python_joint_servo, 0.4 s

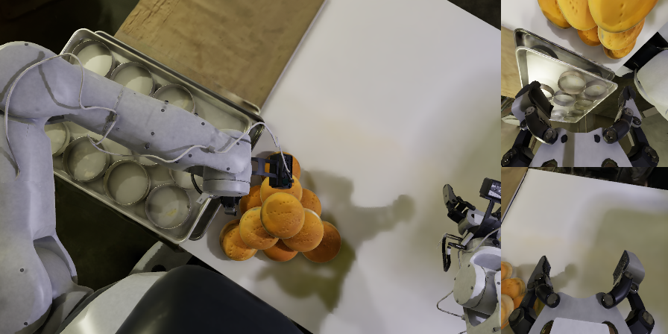R joints 23 -21 -44 -97 8 11 5, 553 -349 179, 78 21 -59, 24 -97 -2, 119. L joints -17 -55 22 -117 -6 18 -69, 305 106 171, -1 0 -100, -87 -49 1, 120. Camera 227 11 1155, 13 8 -99, 52 -85 0
right.servo_j([0.403, -0.372, -0.772, -1.700, 0.143, 0.190, 0.088])
right.gripper.move(0.119)
left.servo_j([-0.292, -0.965, 0.384, -2.034, -0.099, 0.315, -1.198])
left.gripper.move(0.120)

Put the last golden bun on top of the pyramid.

right.gripper.move(0.120)
left.servo_j([-0.313, -0.905, 0.396, -2.063, -0.087, 0.286, -1.206])
